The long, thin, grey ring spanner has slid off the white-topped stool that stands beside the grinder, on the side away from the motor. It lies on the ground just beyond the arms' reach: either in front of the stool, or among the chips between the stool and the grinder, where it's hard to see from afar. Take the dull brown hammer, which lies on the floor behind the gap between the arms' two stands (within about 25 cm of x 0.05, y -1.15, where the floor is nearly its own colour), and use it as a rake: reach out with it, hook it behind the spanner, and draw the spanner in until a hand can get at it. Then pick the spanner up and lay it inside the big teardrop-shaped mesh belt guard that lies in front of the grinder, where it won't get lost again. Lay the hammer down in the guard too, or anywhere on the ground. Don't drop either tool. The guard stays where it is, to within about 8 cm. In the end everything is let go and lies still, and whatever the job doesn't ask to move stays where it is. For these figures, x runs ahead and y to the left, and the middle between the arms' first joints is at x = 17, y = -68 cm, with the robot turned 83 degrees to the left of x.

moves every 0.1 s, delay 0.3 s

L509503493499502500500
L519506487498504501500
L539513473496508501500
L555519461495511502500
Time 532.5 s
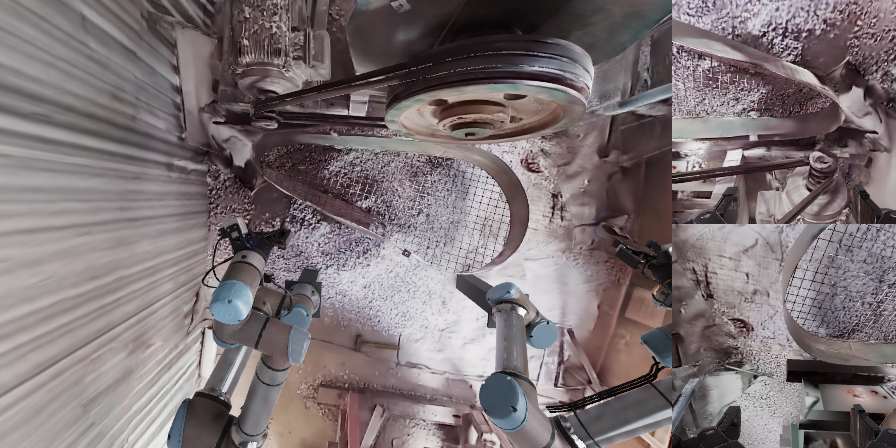C595 R701703219503588547400501505087 L446703234503588547400500507088

L571525450494514503500
L580529442493516503500
L586531438492517503500
L588532435492518503500
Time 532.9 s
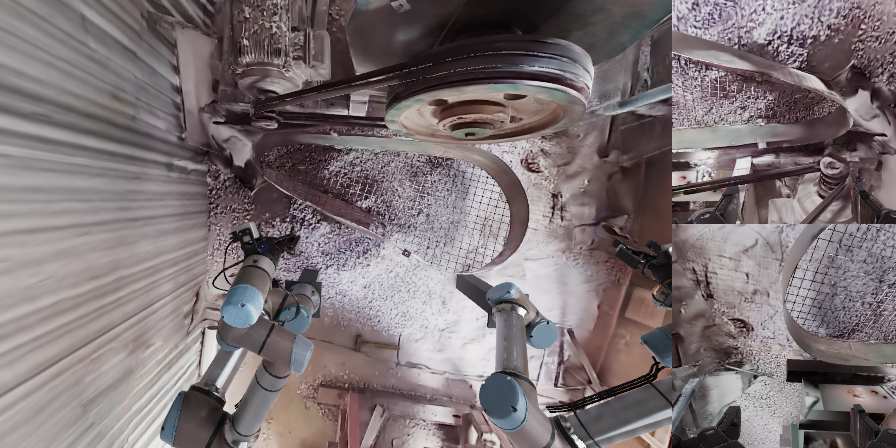C595 R701703219503588547400501505087 L452705230504589545401499511088

L589532434492519504500
L590532433492519504500
L589534431492519504500
L587536430492519504500
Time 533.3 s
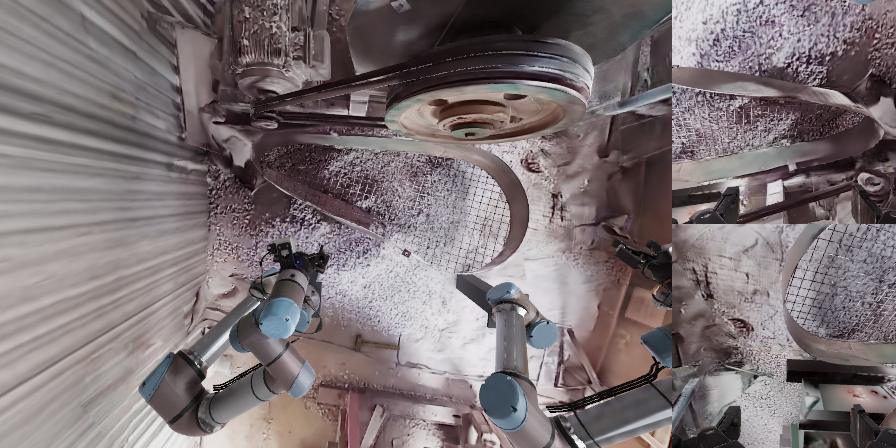C595 R701703219503588547400501505087 L475713214509593537404498526088

L584539427492519504500
L582543425492519504500
L577546422493519504500
L574549420493519504500
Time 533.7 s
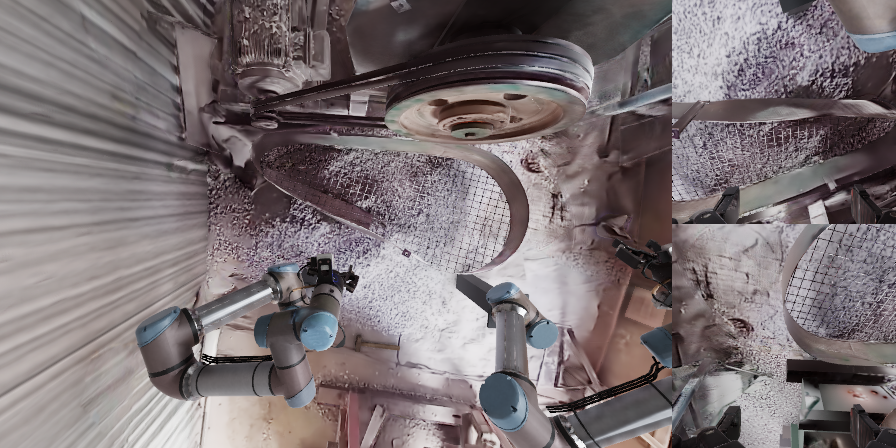C595 R701703219503588547400501505087 L497721199511595529409498542088

L568553418493518505500
L564556417493518505500
L558560415494518505500
L553563414494518505500
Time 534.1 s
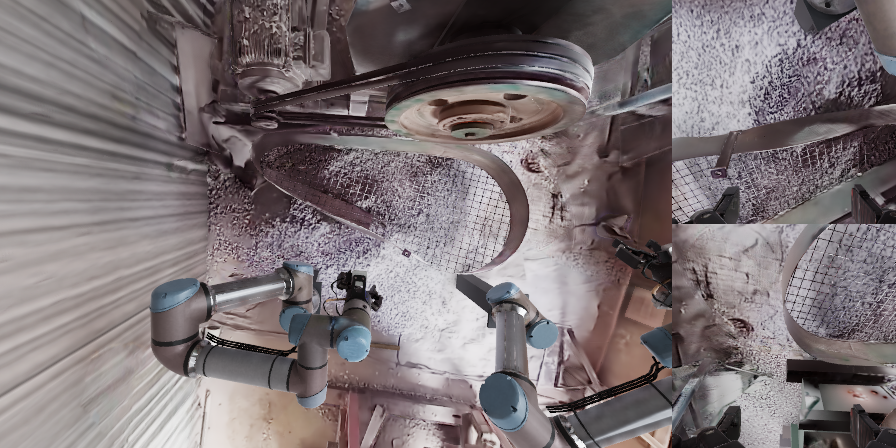C595 R701703219503588547400501505087 L517731181512597521417498556088

L547566413495518505500
L542568412495517506500
L537571411495517506500
L533572411496516506500
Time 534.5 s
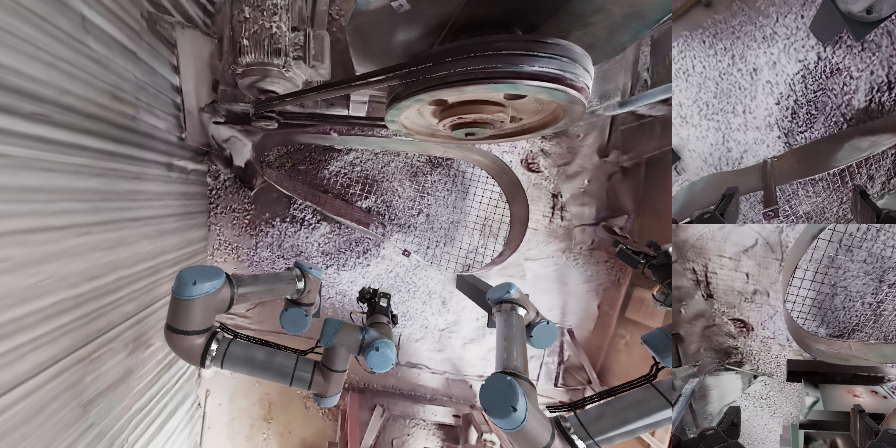C595 R701703219503588547400501505087 L532745161511598514426499568088

L529574411496516505500
L526575411496516505500
L522577412496516505500
L519578412497516505500
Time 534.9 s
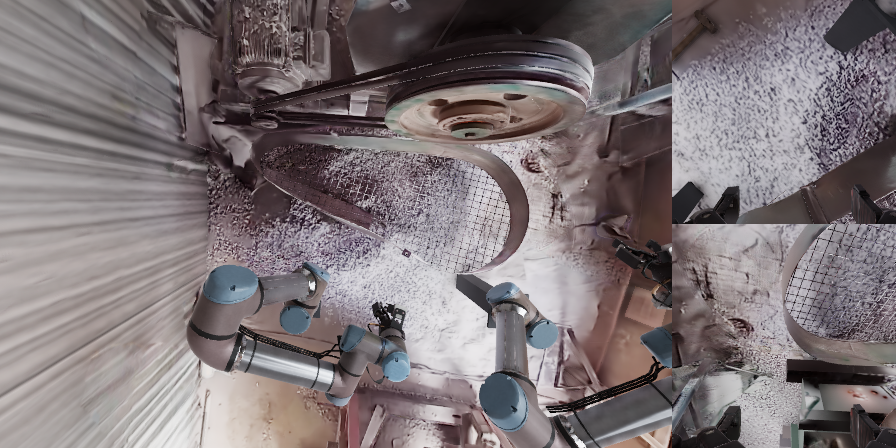C595 R701703219503588547400501505087 L542762140508599508437498578088

L515579413497516504500
L512580413497516504500
L508582414498516504500
L505583414498516503500
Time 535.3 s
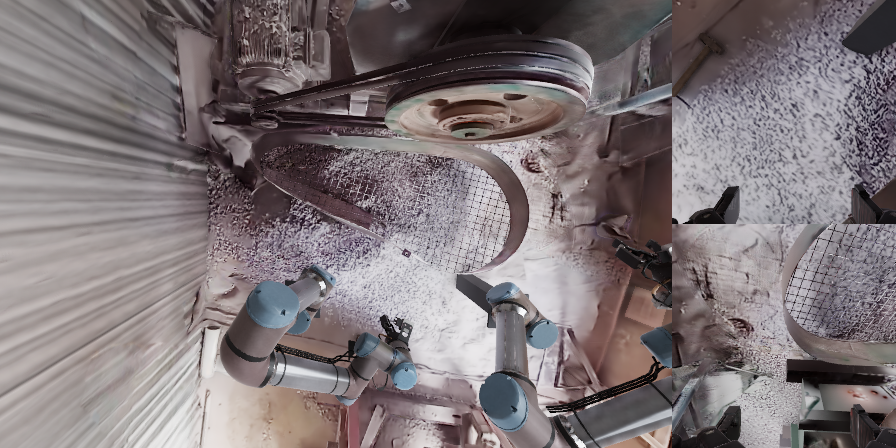C595 R701703219503588547400501505087 L549780119505600504448499585088

L501584415498516503500
L498585416498516502500
L494586417499516502500
L491586418499515502500
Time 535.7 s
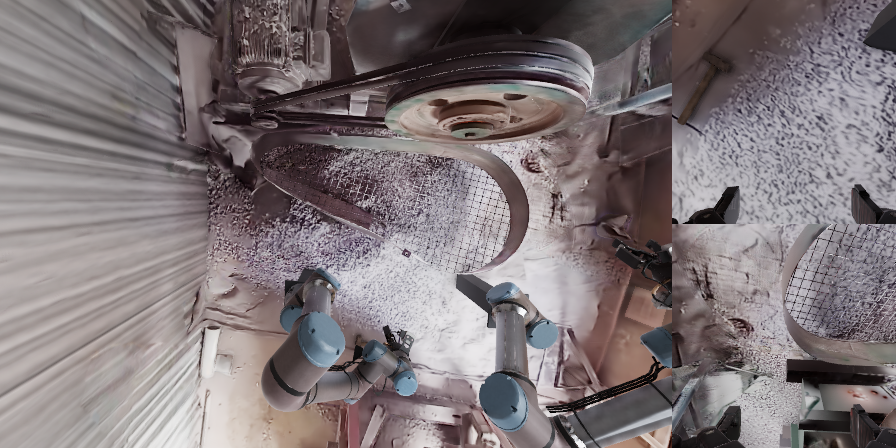C595 R701703219503588547400501505087 L552799098502600502460499592088

L487587420499515501500
L484588421499515501500
L481588422500515500500
L479589422500515500500
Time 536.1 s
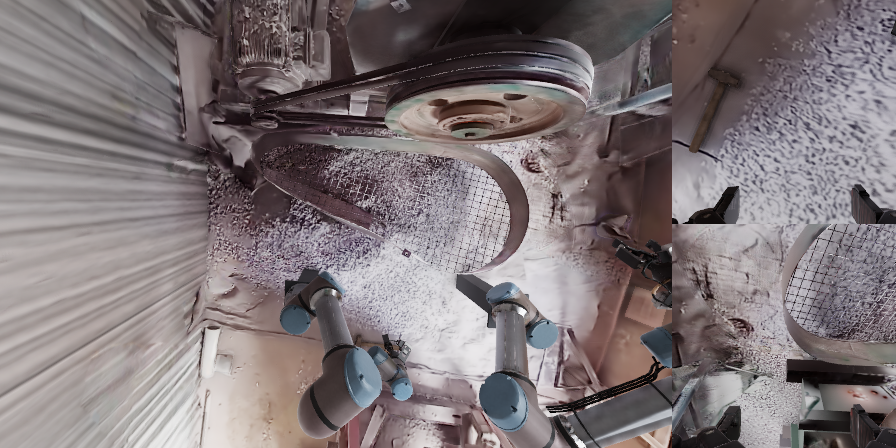C595 R701703219503588547400501505087 L551820078500600501472499596088

L478589423500515500500
L478589423500514500500
L479591425500514500500
L480592427500514500500
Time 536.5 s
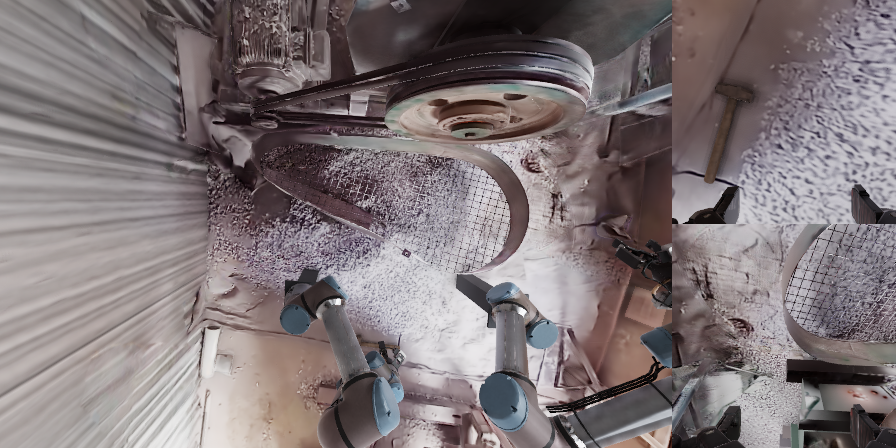C595 R701703219503588547400501505087 L547840059500600500484500599088

L483596432500513500500
L486600437500513500500
L492605447500511500493
L497609455500510500493
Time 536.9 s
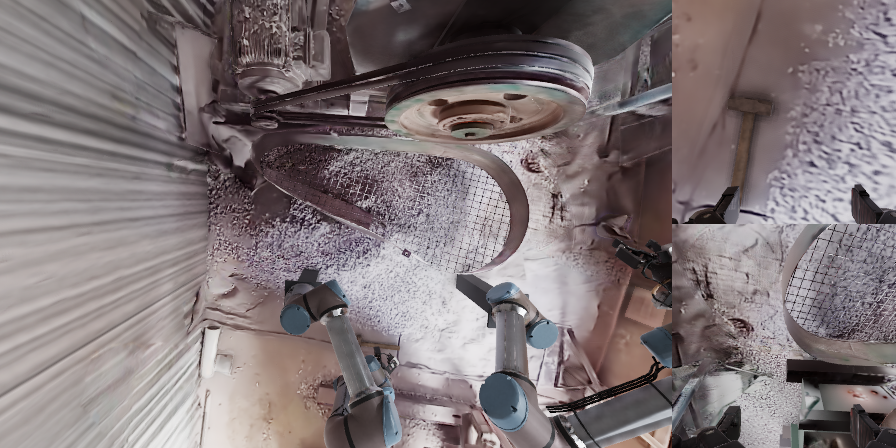C595 R701703219503588547400501505087 L543862041500600500496500600088

L502610466500508500489
L506609473500507500489
L506593481500506500493
L506577487500505500494
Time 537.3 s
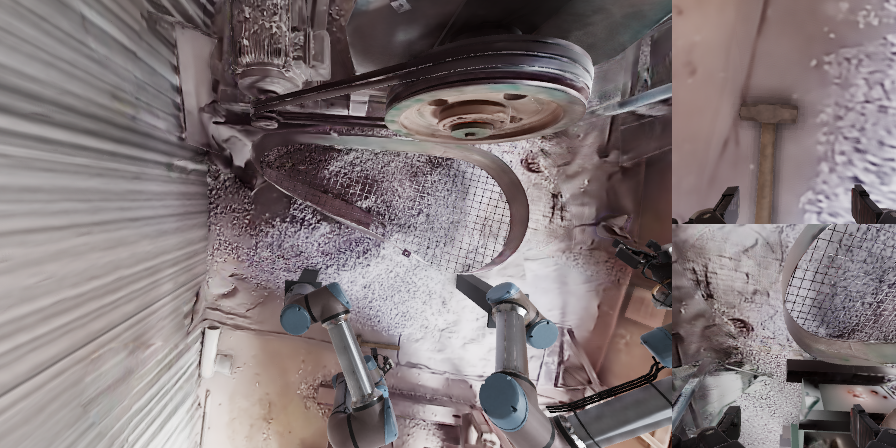C595 R701703219503588547400501505087 L541886027500600500506500600085

L504553492500503500500
L503533496
L502518498
L501509499
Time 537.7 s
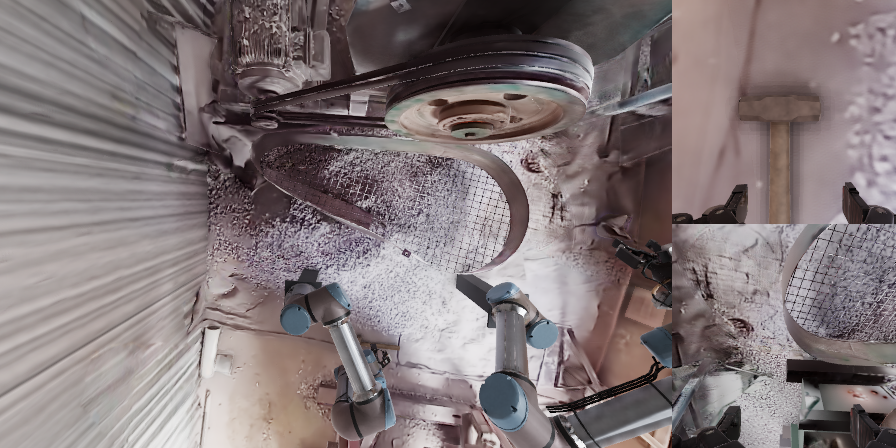C595 R701703219503588547400501505087 L542909022500600500511500599076

L501505500
L500502501
L500501501
hold
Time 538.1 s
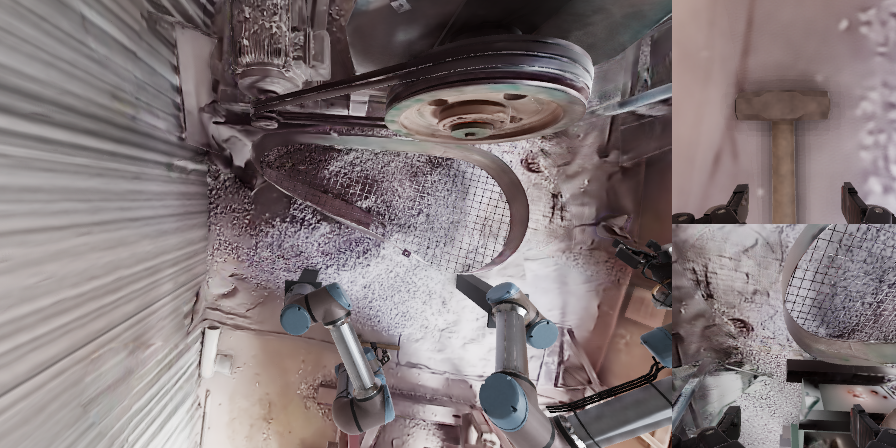C595 R701703219503588547400501505087 L543915021500600500512500599075

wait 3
L499502499
L499506497
L499509496
L498513496
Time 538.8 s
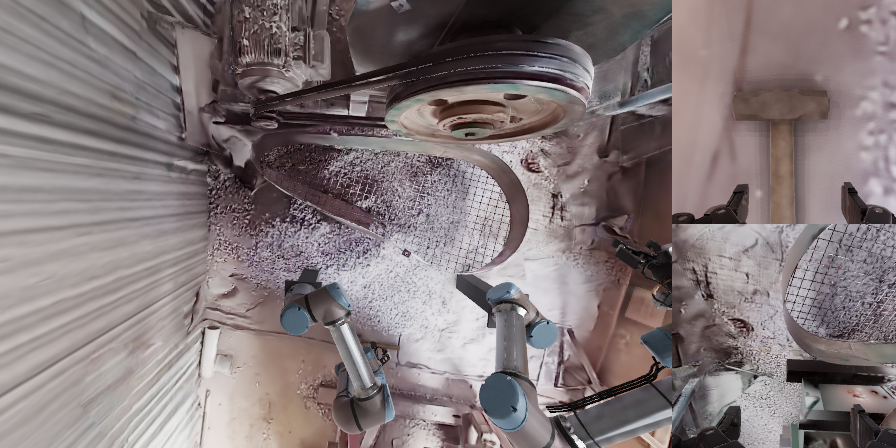C595 R701703219503588547400501505087 L543916021500600500512500599075

L498515496500499500500
L497515496
L498515496
L498515496
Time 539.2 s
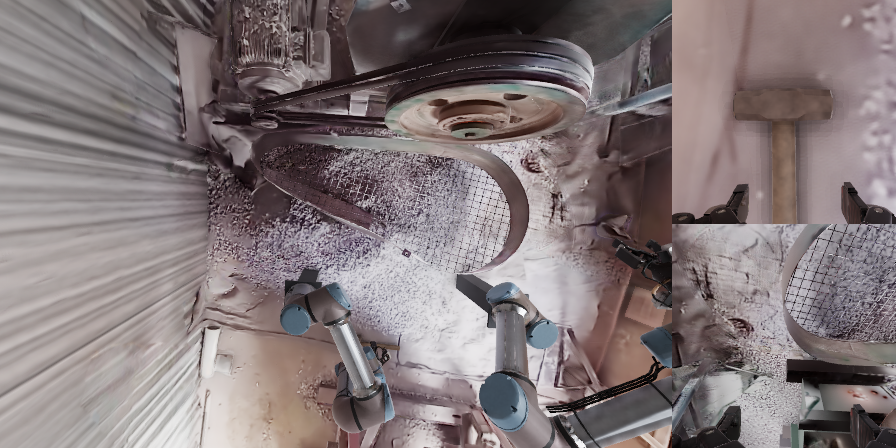C595 R701703219503588547400501505087 L543917020500600500512500599075

L498516496
L498516496
L498516497500499500495
L498516497500499500495
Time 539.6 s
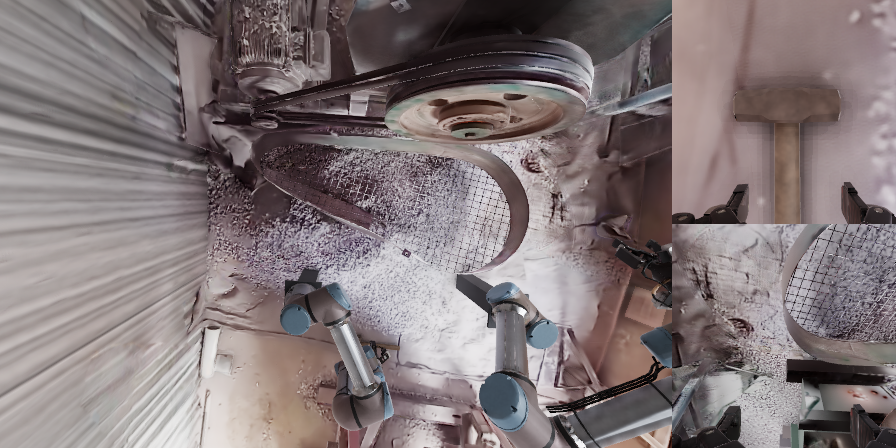C595 R701703219503588547400501505087 L543921020500600500511500599075

L498516498500499500494
L498516498
L498516499
L499516499
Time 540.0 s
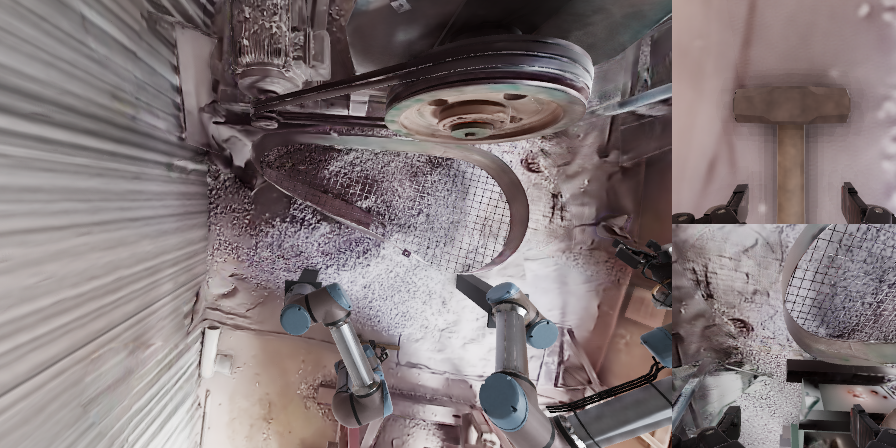C595 R701703219503588547400501505087 L542924019500600500511500599075

L499517499
L499517499
L499513499500500500460
L499508499500500500460
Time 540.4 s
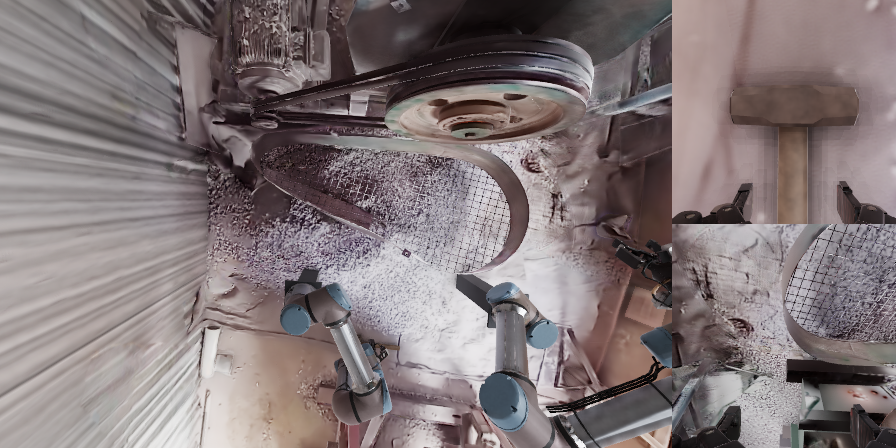C595 R701703219503588547400501505087 L542928019500600500510500600069

L499505499500500500460
L499502499
L499502500500500500460
L499501500500500500460
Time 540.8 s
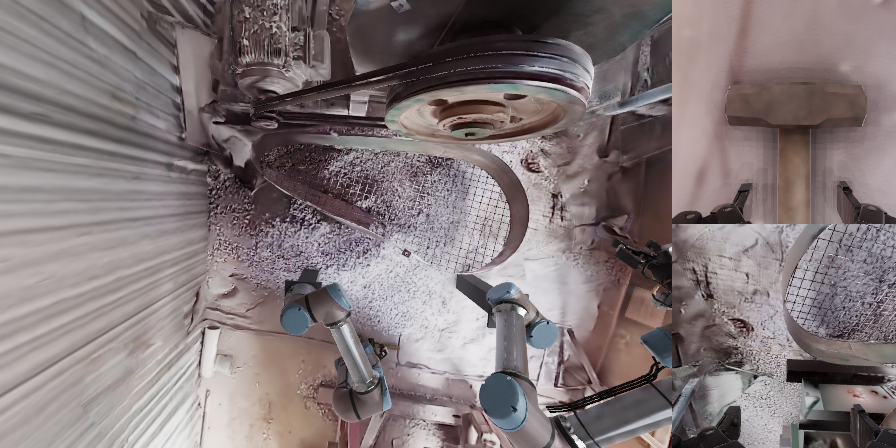C595 R701703219503588547400501505087 L542931019500600500510500600063

L499501500500500500471
L499501500500500500471
L499501500500500500471
hold
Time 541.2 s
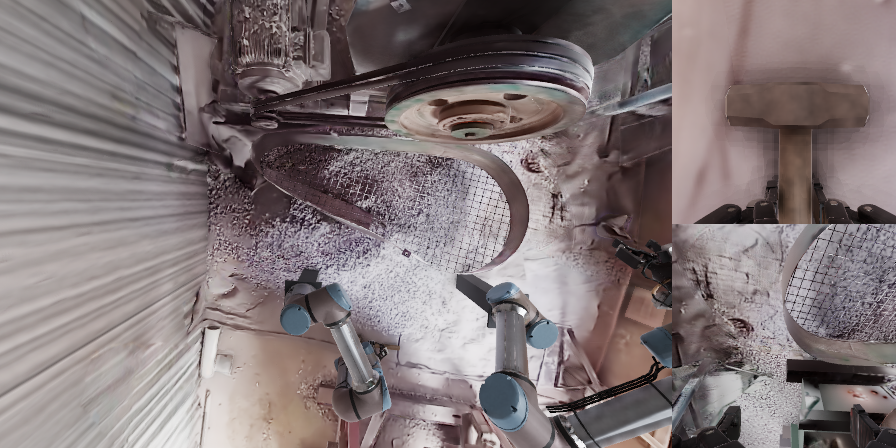C595 R701703219503588547400501505087 L542931018500600500510500600029

L499491500
L499481500
L499460500
L501440498
L503418500
L503403505500499499490
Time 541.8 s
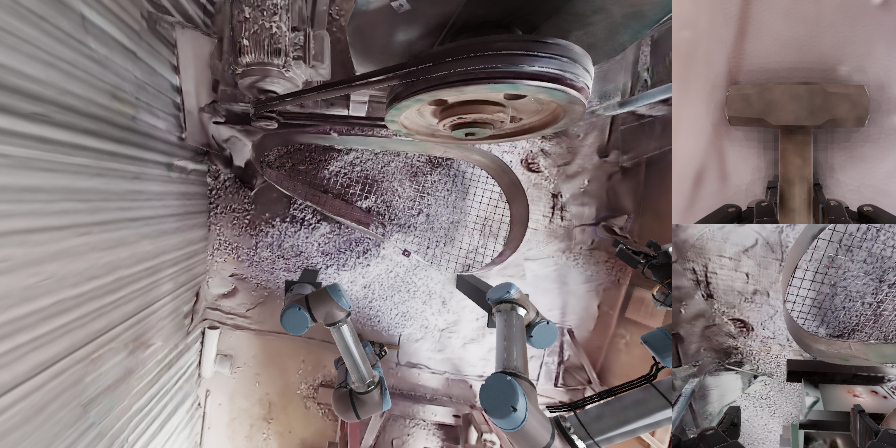C595 R701703219503588547400501505087 L541931019500600500510500600029

L506394516500498498490
L509390526500497496490
L512391539499496494490
L515394549499495492490
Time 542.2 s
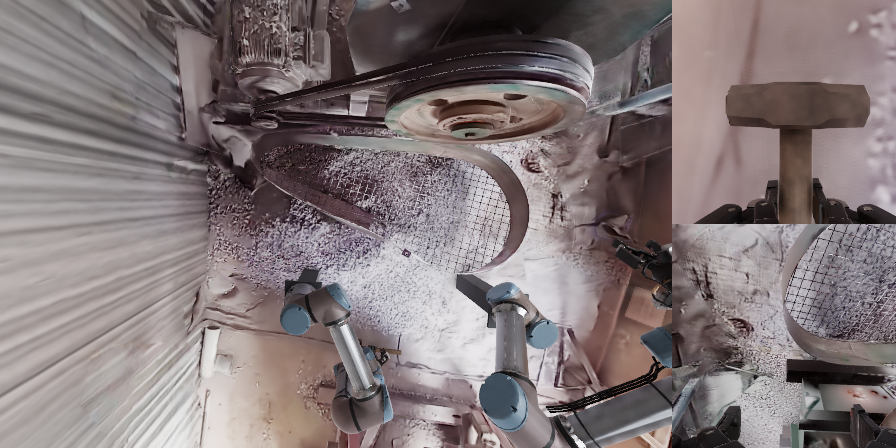C595 R701703219503588547400501505087 L542914020500600500510499600029

L517396556499494491490
L518398561499493490490
L518400564499493490490
L519401565499493489490
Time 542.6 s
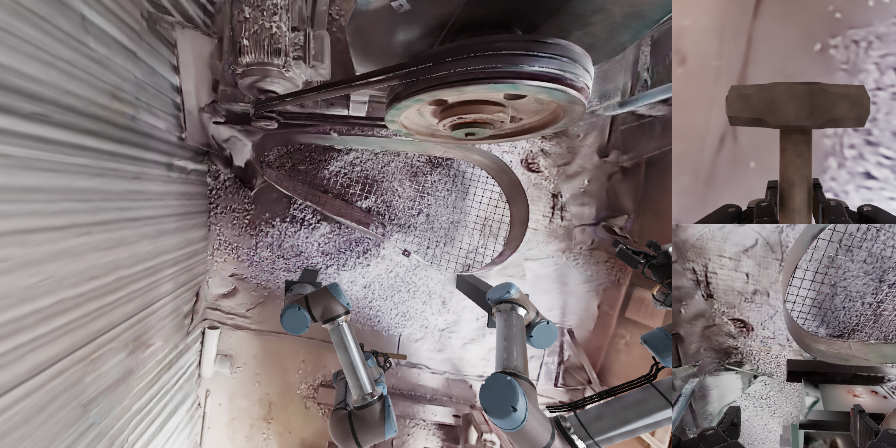C595 R701703219503588547400501505087 L543891026503600501507499600029

L519401566499493489490
L519401566499493488490
L519402567500493487490
L519402567500493486490
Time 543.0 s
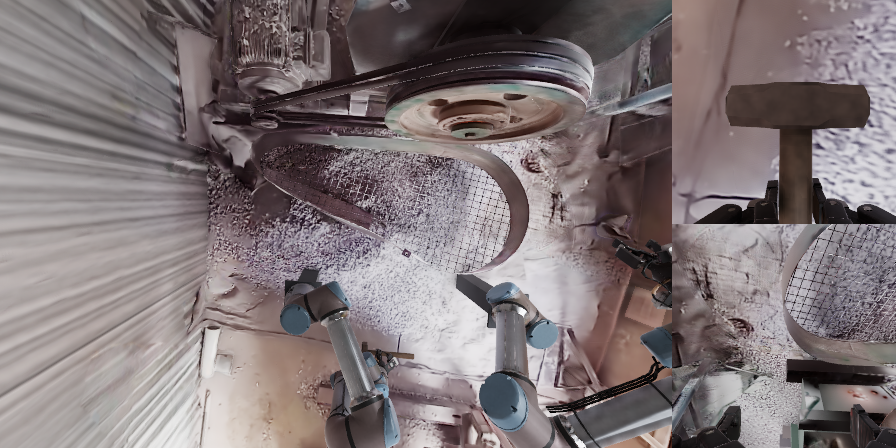C595 R701703219503588547400501505087 L548865043512599501501499600029

L519402568501493485490
L519402568501493484490
L519402568501493483490
L519403568501493483490
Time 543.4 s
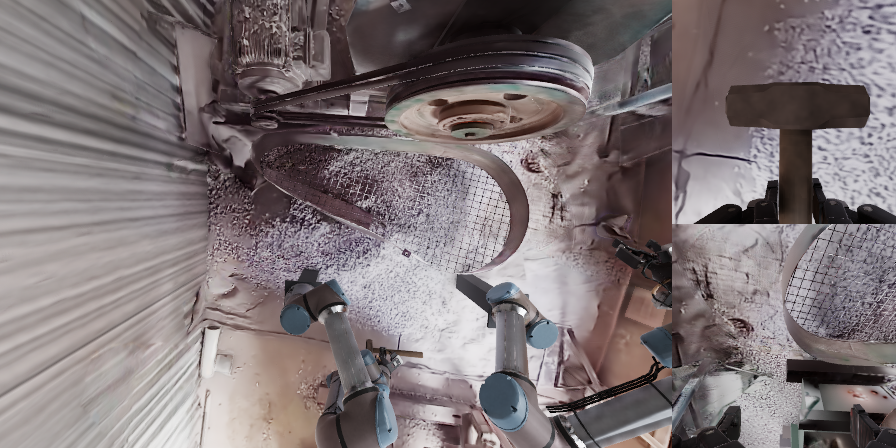C595 R701703219503588547400501505087 L552841059523597502495499600029

L520404570501493482490
L522405571502493481490
L525408574502493480490
L528410576503493480490
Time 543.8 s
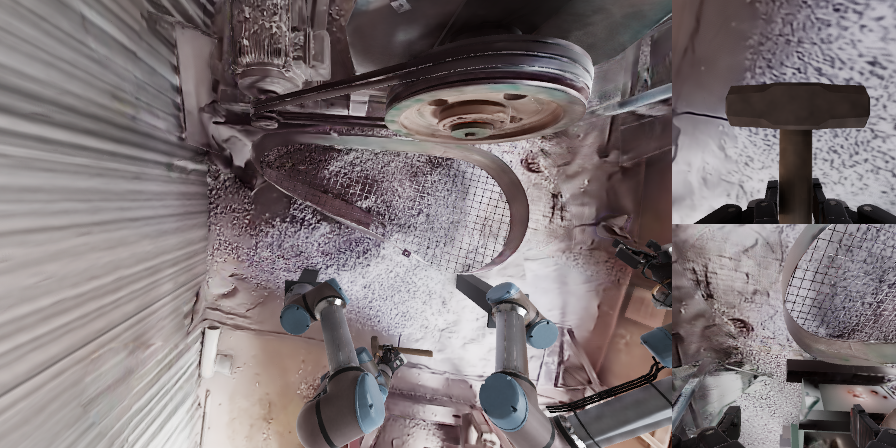C595 R701703219503588547400501505087 L557818075535593505490499599029

L532414578503493479490
L535417580504493479490
L539420582504494479490
L542423584505494478490
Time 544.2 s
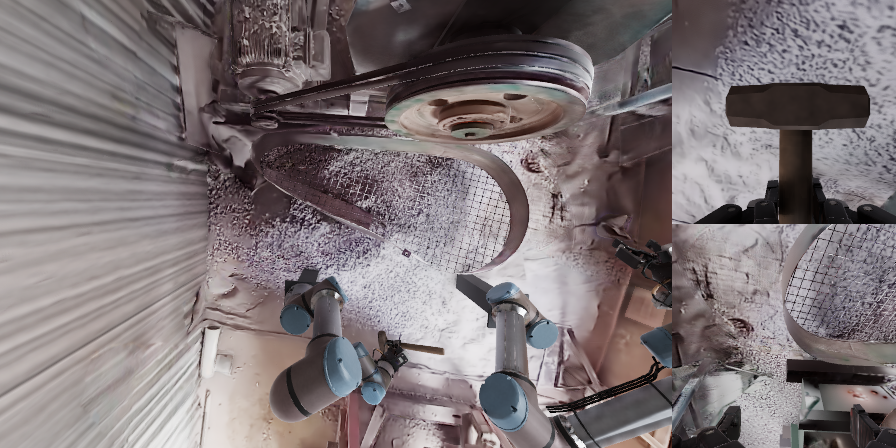C595 R701703219503588547400501505087 L562796092549587509484499599029

L545426585505494478490
L547428586505494478490
R491493501497497500500 L550431587505494478490
R482487503494495499500 L551432589506495477490
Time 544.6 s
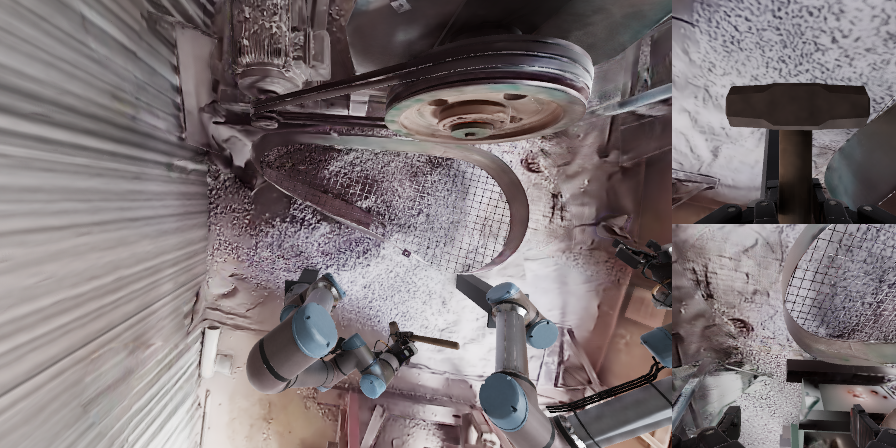C595 R701703219503588547400501505087 L571777111563576515478499598029

R471478504491492499494 L554434589506495477490
R463472506488489498494 L554436590506495477490
R457468506486488498490 L557440591506495477490
R454465507485487498490 L558443591506495478490
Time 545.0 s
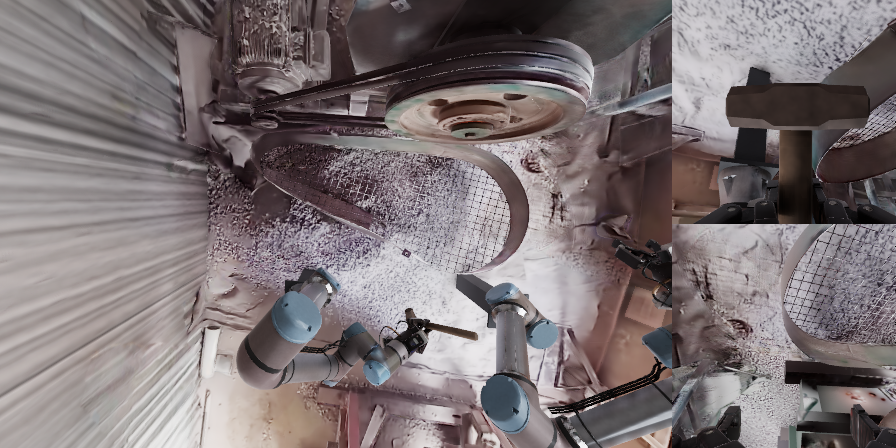C595 R699702219502589545400501503087 L583761131575563521474499597029

R452464507485486497490 L562449592506495478490
R451463507485486497492 L564453592506495479490
R451463507485486497491 L567460592506495480490
R450463506485486497492 L570465592507496481490
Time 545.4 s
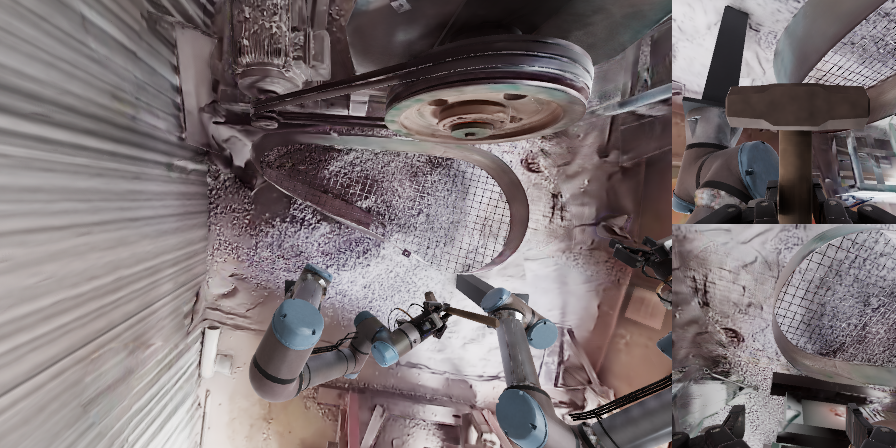C595 R689694220500594535400502493080 L597747153584548527470499595029

R450463506484486498491 L573472592507496482490
R450463506484486498493 L575477591506496482490
R451463507484485498491 L577483590506497483490
R451463507484485497493 L578488589506497484490
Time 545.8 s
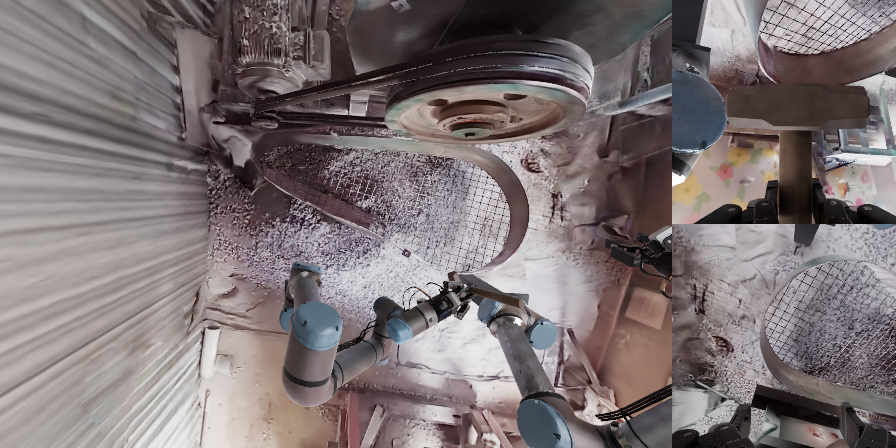C595 R678685222499597523402503481072 L613737174589532532466500594029

R454466506486486497493 L579492588506497485490
R458469506487488498494 L580494588506497486490
R469478504491491498500 L574495581505497487490
R480486502494494499500 L568496575505498488490
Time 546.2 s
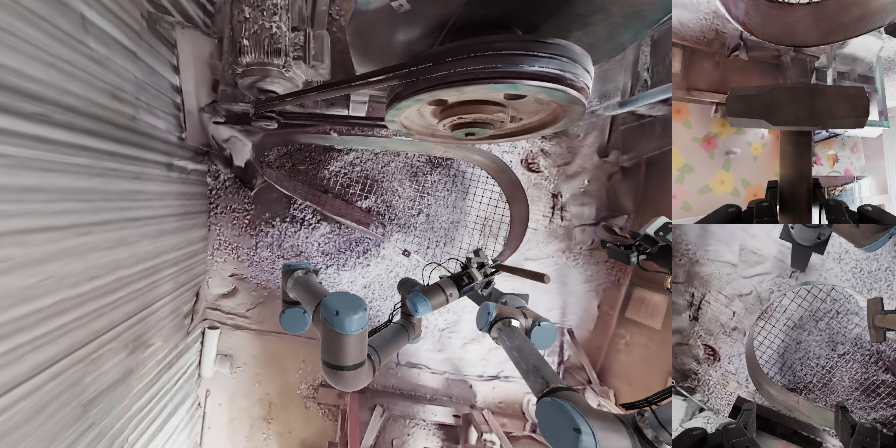C595 R666676223499600510405502469065 L632733195592518536464500593029

R489492501496497499500 L555496561504498490490
R494496501 L544496549503498492490
R497498500 L529496533502499494490
L517496521502499496490
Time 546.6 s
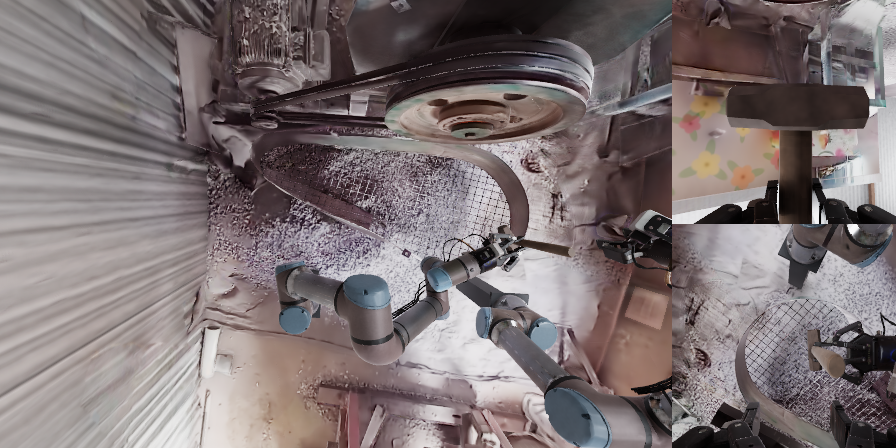C595 R658670224500600501408500461060 L650733215592507538461500592029

L509497512
L504497506
L501496503
L500496502
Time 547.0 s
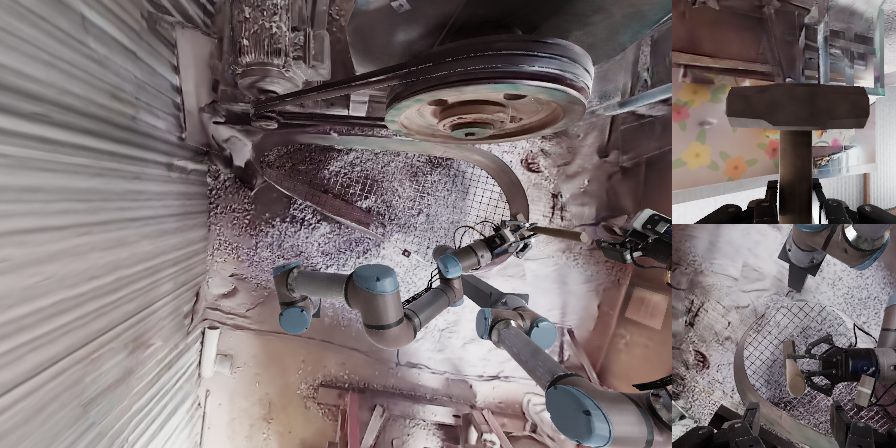C595 R657670224500600500408500461060 L658733224592501540460500592029

L499496501
L499497501
L499498500
hold
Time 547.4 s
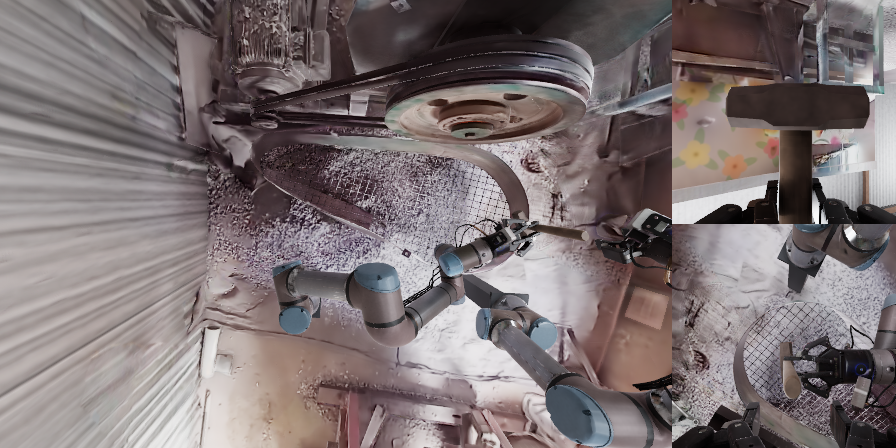C595 R656670224500600499408500461060 L659733225592501540460500592029

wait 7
R500513499501500500500
R499526498502500499500
R498545497503500498489
R498560496504500498489
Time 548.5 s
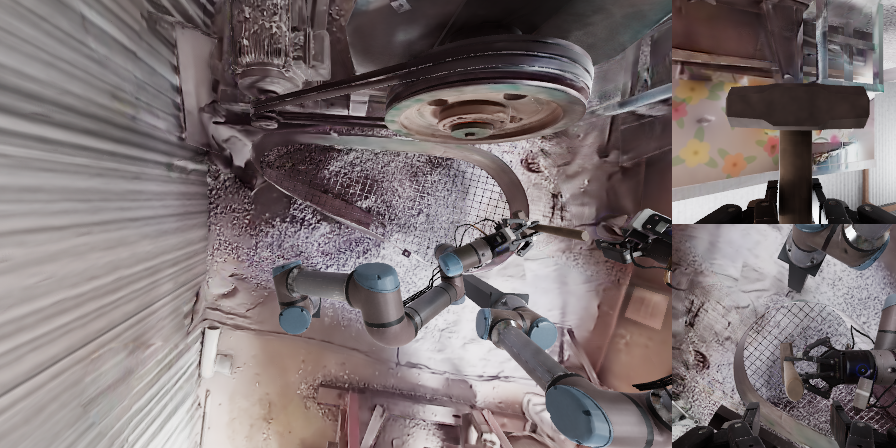C595 R657670224500600500408500461060 L659732225592500540460499592029

R498567496503500498482
R499569497502500498482
R500565499501500499483
R500559500501500499487
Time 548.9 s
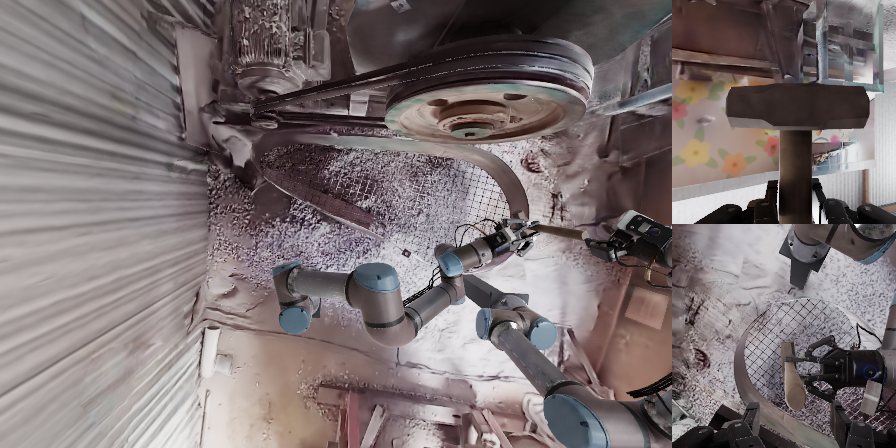C595 R656679224501600502408502461056 L659732225592500540460500592029

R500543500501500500460
R500527500500500500460
R500515500500500500462
R500507500500500500464
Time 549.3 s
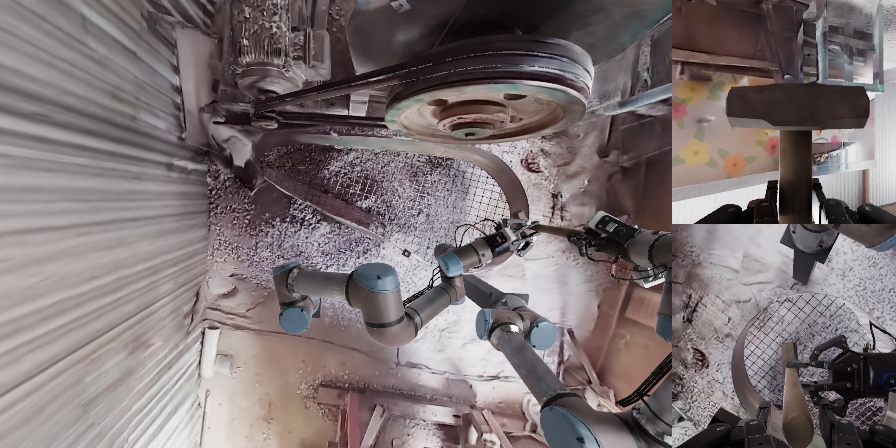C595 R656694223502600503408503461040 L659732225592500540460500592029

R500503500500500500475
R500503500500500500476
R500502500500500500476
R500502500
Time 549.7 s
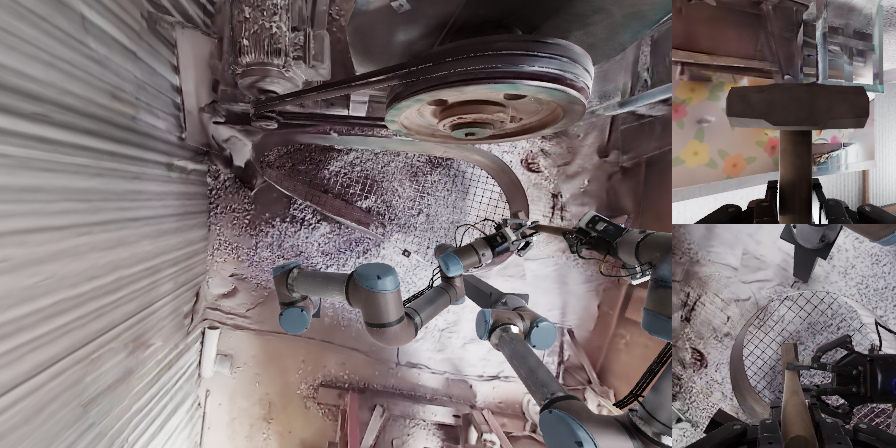C595 R656699223502600504408504461024 L659732225592500540460499592029

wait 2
L500499500500500500514
L499499500500500500513
L490499496500500500520
L480499492500500500520
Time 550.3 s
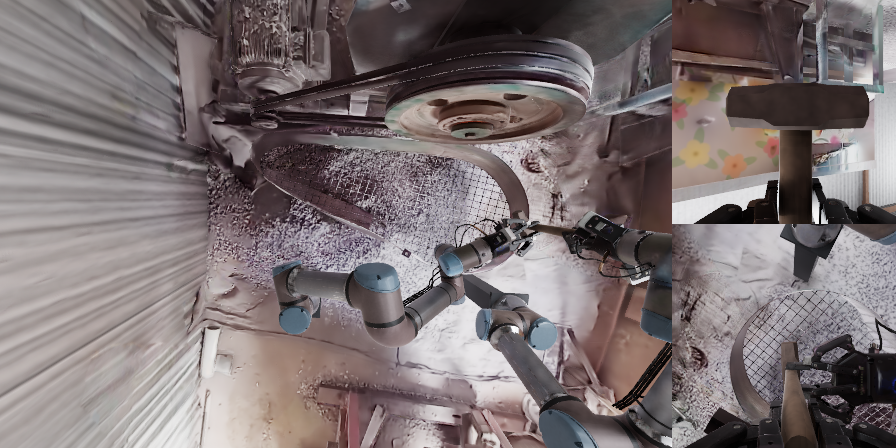C595 R656699223502600504408504461024 L659732225592500540460499592029

R507503506499498500490 L459501483499500501529
R514504513500497500490 L441505475499500502517
R530509526500494499490 L422501470497499506521
R543512538500492499490 L409498467495499510519
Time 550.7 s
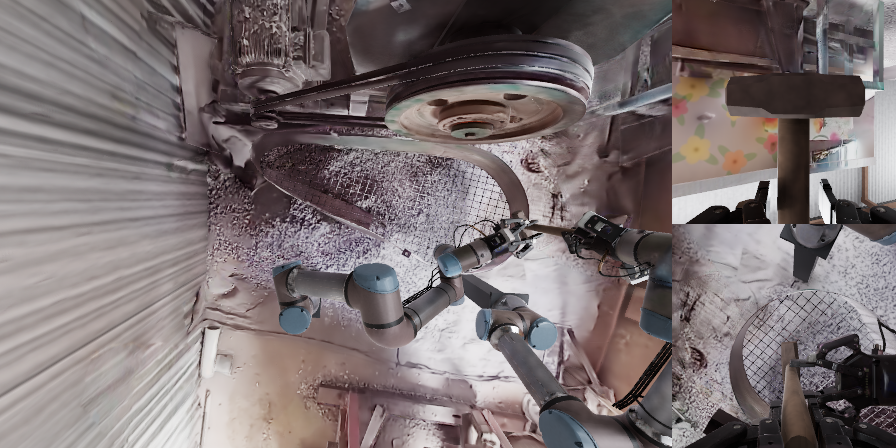C595 R656700223502600504408504461024 L657731224592499540460500592045

R558517552500489498490 L400494468492498517517
R570520562500487498490 L395491469489497522515
R577525569501485498490 L393489471487496527512
R582529573501484497490 L391488472486495530510
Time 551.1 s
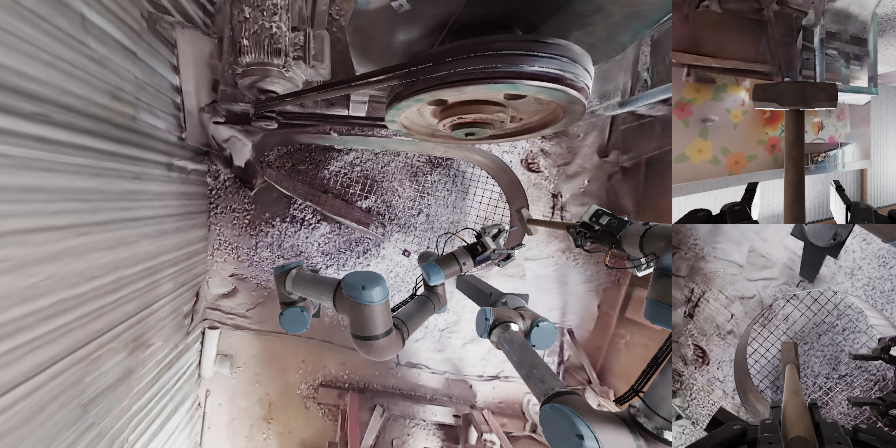C595 R662702228502600503410504457024 L640730218592503540460500592063

R581539574502483497490 L390488473485495532508
R580546573502483497490 L389488473484494534507
R575556571503483497490 L387488474484494534507
R571564569503483496490 L386487474484494535506
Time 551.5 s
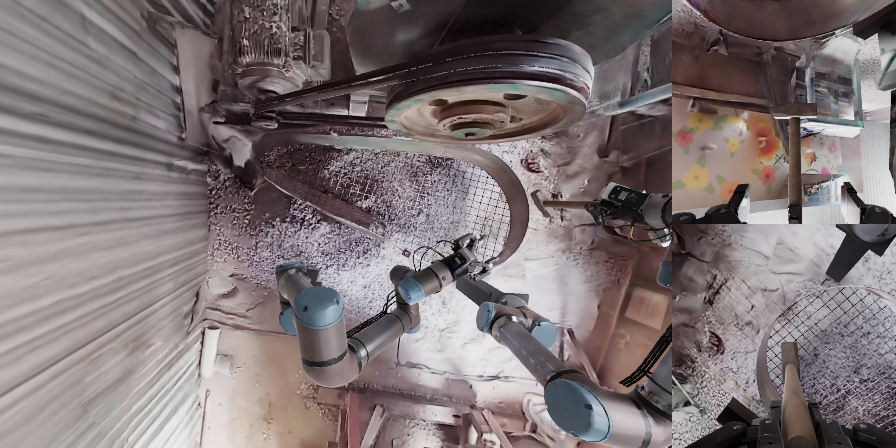C595 R677707242503600503415505448024 L619725211589521541458502591074

R567571566504483496490 L389487475484494534507
R563578564504483496490 L392487475485495533506
R559583561504483496490 L407489478487496528505
R556586560504484496490 L422491482489496523500
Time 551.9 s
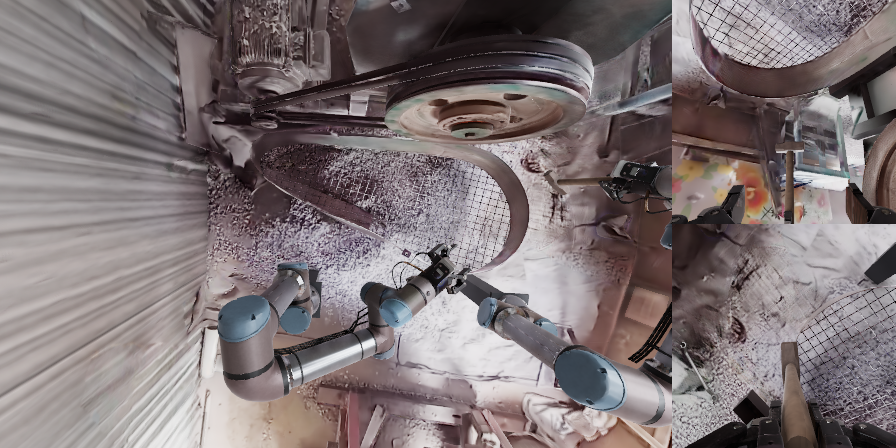C595 R697720262505600506424508435024 L591720203576552540453502588082

R552590558505484496490 L446496488493497516500
R549592556505484496490 L466499492495498511500
R547594555505484496490 L480502496498499506500
R545596554505484497490 L489504498499500504500
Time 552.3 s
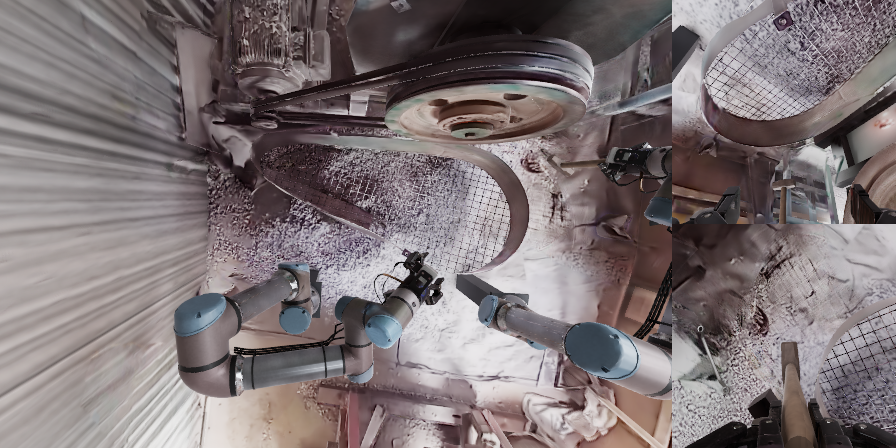C595 R712740277507599510435513425024 L569716198561571535449501586087

R544597553506485497490 L494504499
R544597552506485497490 L496505499
R543598552506485496490 L498505500
R543597552506485496490 L499504500
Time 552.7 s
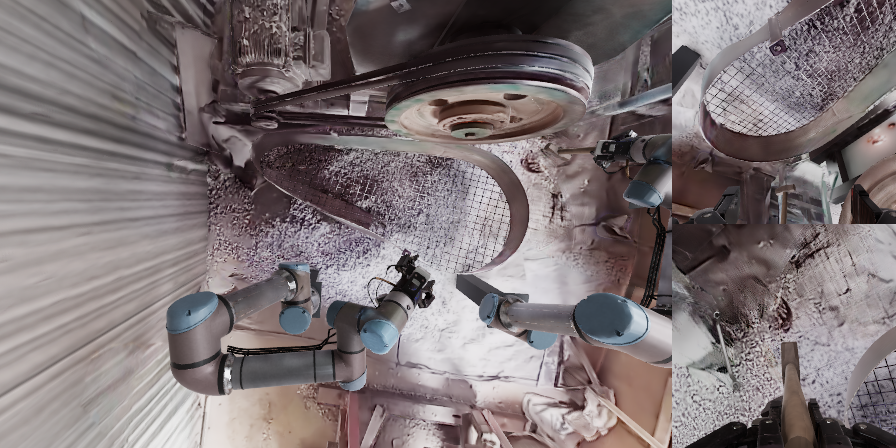C595 R723762291509598516445518418024 L563715197556576534448501585087

R543596553506485496490 L500503500
R543596553506485496490
R540589549506486496490
R537583546506486497490
